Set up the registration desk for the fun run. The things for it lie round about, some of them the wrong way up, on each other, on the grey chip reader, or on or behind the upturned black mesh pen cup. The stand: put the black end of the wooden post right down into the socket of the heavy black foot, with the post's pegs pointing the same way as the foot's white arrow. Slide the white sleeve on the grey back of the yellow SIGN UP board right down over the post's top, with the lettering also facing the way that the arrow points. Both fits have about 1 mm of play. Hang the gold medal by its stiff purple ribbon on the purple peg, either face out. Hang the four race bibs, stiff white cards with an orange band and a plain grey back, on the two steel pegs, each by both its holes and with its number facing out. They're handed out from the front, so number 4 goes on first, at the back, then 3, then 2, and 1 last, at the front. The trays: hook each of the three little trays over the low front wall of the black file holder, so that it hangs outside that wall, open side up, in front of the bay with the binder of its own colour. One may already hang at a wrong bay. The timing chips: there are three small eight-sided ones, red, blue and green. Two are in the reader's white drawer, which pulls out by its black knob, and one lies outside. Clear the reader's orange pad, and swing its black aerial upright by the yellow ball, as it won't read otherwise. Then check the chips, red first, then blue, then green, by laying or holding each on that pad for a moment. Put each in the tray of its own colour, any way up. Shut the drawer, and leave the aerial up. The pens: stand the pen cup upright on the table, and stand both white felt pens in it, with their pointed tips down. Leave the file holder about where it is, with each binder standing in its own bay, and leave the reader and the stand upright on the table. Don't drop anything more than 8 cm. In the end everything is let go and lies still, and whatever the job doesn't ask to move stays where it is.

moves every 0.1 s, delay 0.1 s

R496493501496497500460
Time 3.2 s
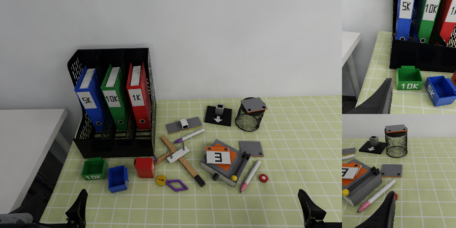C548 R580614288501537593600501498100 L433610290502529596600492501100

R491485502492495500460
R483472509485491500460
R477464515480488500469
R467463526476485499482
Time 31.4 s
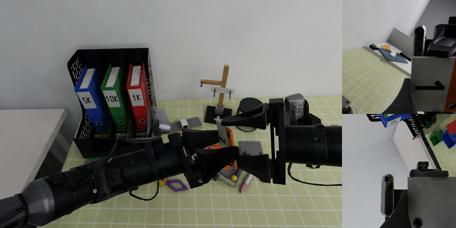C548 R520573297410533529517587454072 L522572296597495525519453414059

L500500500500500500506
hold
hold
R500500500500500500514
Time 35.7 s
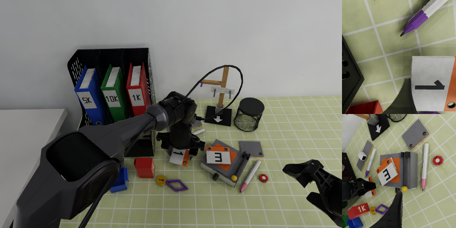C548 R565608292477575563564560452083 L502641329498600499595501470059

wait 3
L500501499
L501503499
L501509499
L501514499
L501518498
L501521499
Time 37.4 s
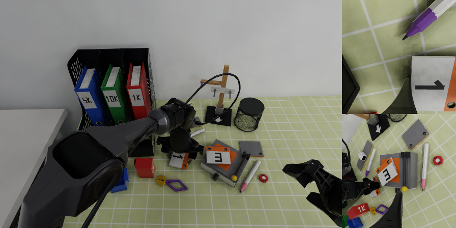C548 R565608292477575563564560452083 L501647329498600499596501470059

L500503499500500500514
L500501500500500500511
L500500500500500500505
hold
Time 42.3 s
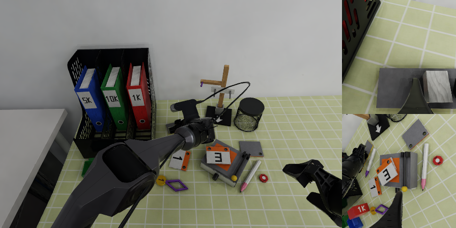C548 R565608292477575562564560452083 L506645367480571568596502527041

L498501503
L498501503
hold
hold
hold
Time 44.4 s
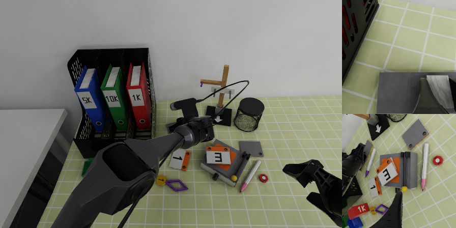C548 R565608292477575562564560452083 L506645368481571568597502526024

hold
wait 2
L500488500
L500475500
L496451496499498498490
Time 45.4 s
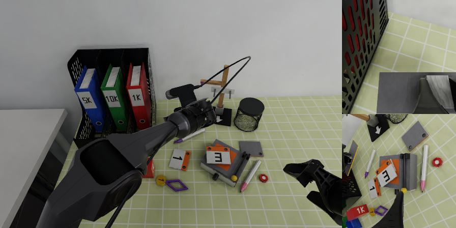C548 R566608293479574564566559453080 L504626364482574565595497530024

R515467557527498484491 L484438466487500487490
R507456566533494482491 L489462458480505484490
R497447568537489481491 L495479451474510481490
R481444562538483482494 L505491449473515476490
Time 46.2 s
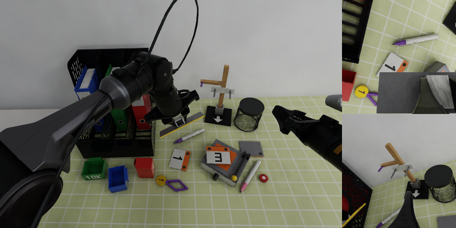C548 R562588328477529593589545508063 L502606336527594520591468528024

R428468505526463497500 L528456478494511457490
R427475490522461500500 L523444490500506455490
R428481480519459502500 L518435498504502455490
R435487471514461505500 L509429508509497456490
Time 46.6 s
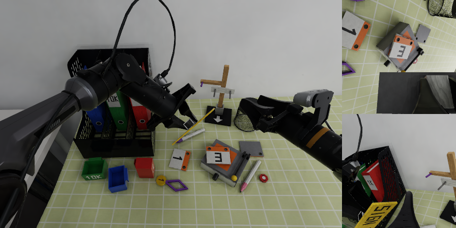C548 R538582330438507578576531557063 L510593328572569505566429527024

R442490467511463506500 L502427514511494458490
R452490477507473506500 L495437516512492467490
R460490489505482505500 L492448515511492475490
R470490499503490503500 L492462512509494483490
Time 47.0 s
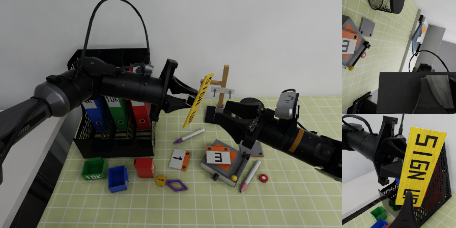C548 R521581323416498554551529581063 L510575332592536517531409526024

R478491503502495502500 L493471509508496488490
R487491503502498502500 L496480506507497493490
R494493502 L498485503506498496490
R497494502 L499488502505499498490
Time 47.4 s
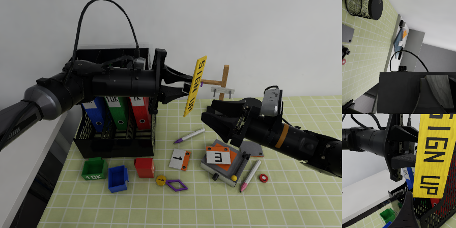C548 R517580323414497551547529583063 L509570335594528522522406524024

R498494501 L499489501504500498490
R498494501 L499490501504500498490
R498494501 L499490501504500498490
R498496501 L500491501504500499490
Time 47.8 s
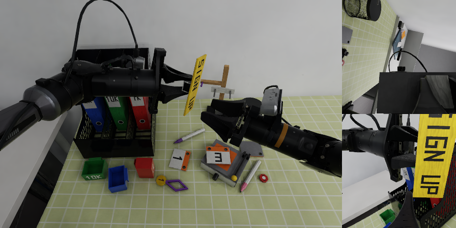C548 R516579324414496551547529583063 L508570335594527523521405523024

R499497500 L500493501
L500495501
L500496501
L500498500
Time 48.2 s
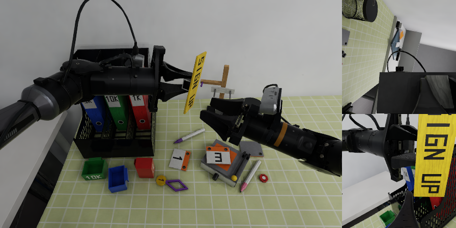C548 R516579324414496551547529583063 L508568335594525523521404521024

hold
hold
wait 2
R495499503
R490498506
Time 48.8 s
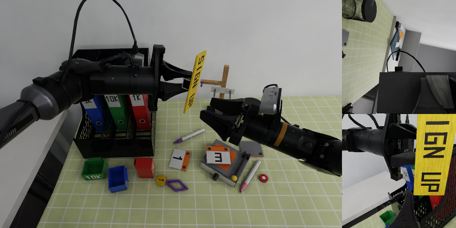C548 R516579324414495550547529583063 L508568335594525523521404520024

R483498511500501500500
R478501515
R479502515
R483503513
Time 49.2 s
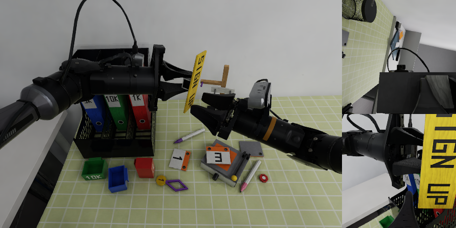C548 R510577327414494551547528583063 L508568335594525523521404520024

R488503510499501500500
R492504507
R495505505
R498505503
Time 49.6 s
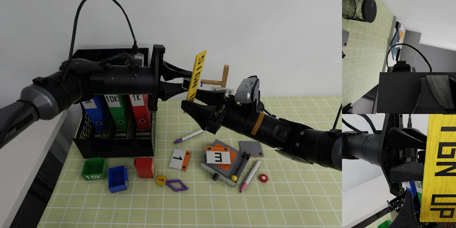C548 R506577330414494551548529583063 L508568335594525523521404520024

R499505502
R500504502
R500504502
R499504502
R500504501
R500502501
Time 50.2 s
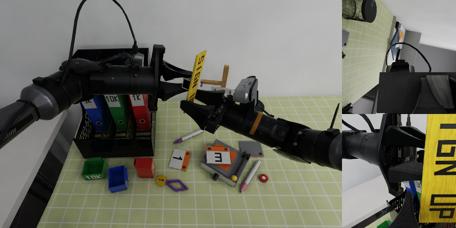C548 R506577330414495552548529583063 L508568335594525523521404520024

hold
hold
R500501500500500500492
R500500500500500500492
R500500500501500500485
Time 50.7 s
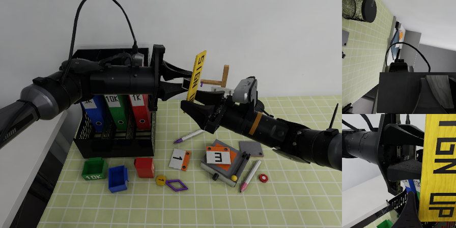C548 R506578330414495552548529583057 L508568335594525523521404520024

R500500500501500500485
R500500499500500500487
R500499499500500500490
R500500500500500500492
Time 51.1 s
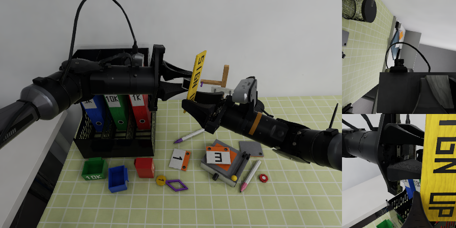C548 R506578330414495552548529583047 L508568335594525523521404520024

R500500500500500500492
hold
hold
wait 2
L500500500500500500515
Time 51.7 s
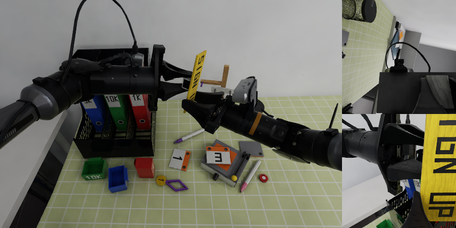C548 R506578330414495552548529583047 L508568335594525523521404520024

L500500500500500500515
L500500500500500500510
hold
hold
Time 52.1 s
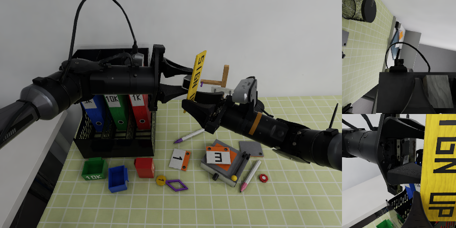C548 R506578330414495552548529583047 L508567335594525523521404520037

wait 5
R502496506505504499490 L489498498
R504491512511507498490 L477495495
R508485522519513496490 L466499486498499504500
R510480530525518494490 L461506477497499508500
R514477536529522491490 L460525464493495516500
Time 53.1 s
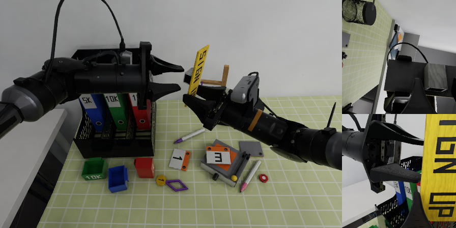C548 R507575335419490558556516581047 L501565334593526526521404520037

R518477538530525488490 L460540456491492522500
R521479538528528486490 L456550453491488527500
R523481537526529484490 L452554455492485529500
R525485535523530482490 L446555460496482529500
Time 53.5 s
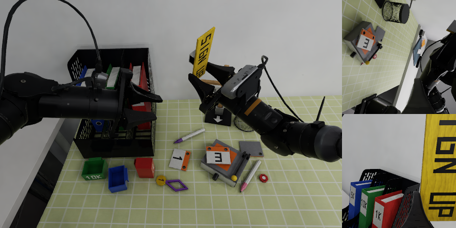C548 R513568347435479573576482563047 L488575319582548530540413529037

R527488534521531481490 L443554461498481528500
R528491532518532479490 L439552464501480527500
R529493531516533477490 L436550466503479526500
R529496528512532475490 L437547470506480524500
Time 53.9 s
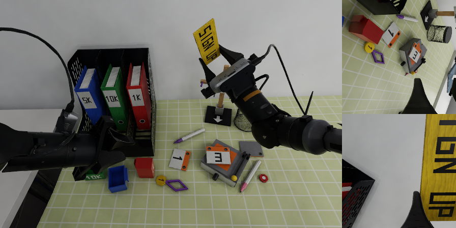C548 R522565358457473586584452527047 L470592304557570544558429539037

R530499526509532475490 L438544473508481523500
R531504524505532473490 L449535481507485519500
R531507522503532473490 L459526487507488515500
R530511520499531471490 L471516493505492510500
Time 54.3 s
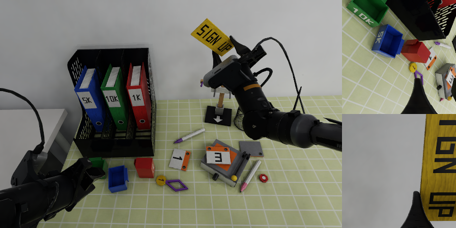C548 R533566368485474595565425490048 L450605295528575560566440545037

R530513518496530471490 L479512496504494507500
R529516514492528470490 L487507498503496505500
R528519512489527470490 L492504500502497503500
R524521509486524471490 L495503501
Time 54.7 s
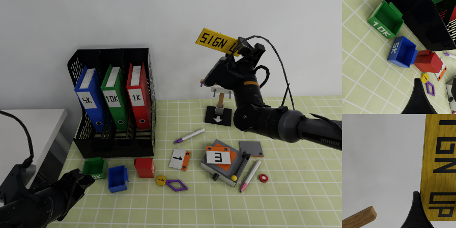C548 R542570373506482598535408481048 L446608293521574563567441546037

R521523507485521473490 L497502502
R516522504487515479490 L498502501
R511521503489511484490 L498502501
R506516502494506491490 L498502501
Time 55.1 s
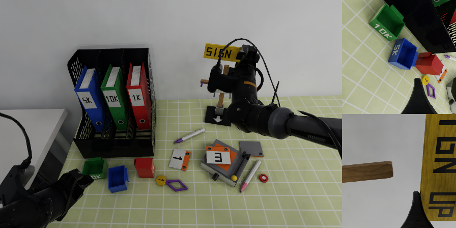C548 R550579375525495597501400495048 L445608293520574564567442546037

R503512501498503496490 L499502501
R502505500
hold
hold
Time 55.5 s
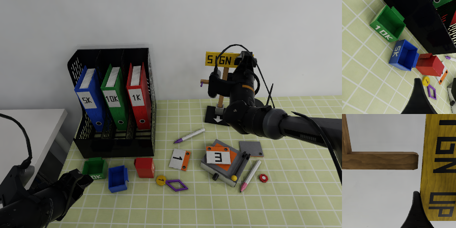C548 R550583375527497596497400498048 L445608294520574565567442546037

hold
R499500499
R497502499
R497504498501499500490
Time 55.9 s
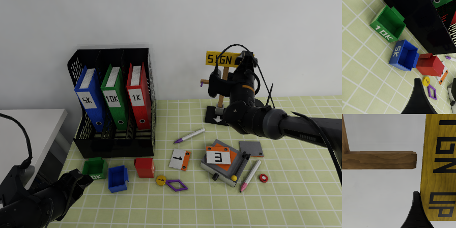C548 R550583375527496596498400497048 L445608294520574565567442546037

R497504498
R498503499
R498501499
hold
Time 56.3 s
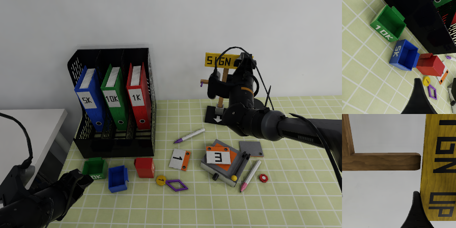C548 R550584375527496596498400497048 L445608294520574564567442546037

hold
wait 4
R500501500
R500502500
R500504500
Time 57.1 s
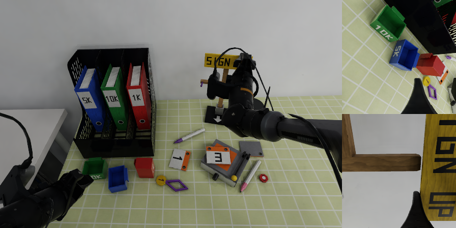C548 R550584374526496596498400496048 L445608294520574564567442546037

R501506500501500499490
R501506501
R501504501
R502507501
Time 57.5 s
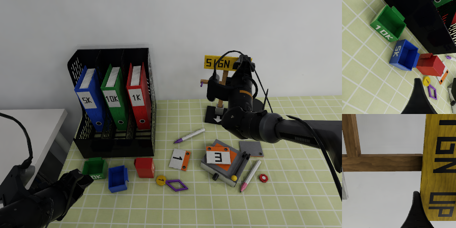C548 R549585374526495596497400495048 L445608294520574564567442547037

R503512501
R502517502
R501523502
R501524502497500499490
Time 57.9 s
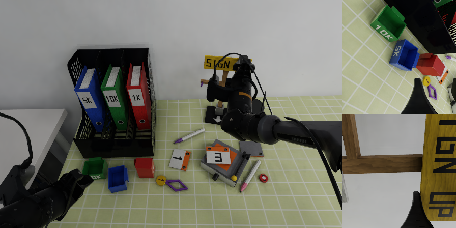C548 R549586374526491596498400491048 L445608294520574564567442547037

R501526502495500499490
R501517502496500500490
R502508501
R502505501
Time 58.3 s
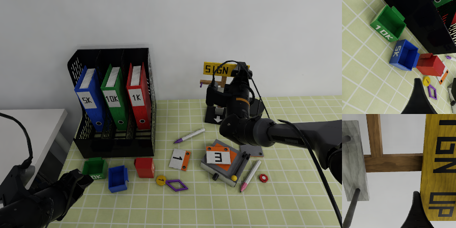C548 R549591374526494596497400494048 L445608294520574564567442547037

R502505501
R502505501
R502505501
R501505501
R501505500
R501503500
hold
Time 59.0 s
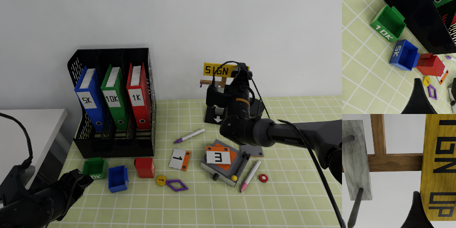C548 R549592375526494596497400495048 L445608294520574564567442547037

hold
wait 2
R500501500500500500515
R500501500500500500515
R500501500500500500510
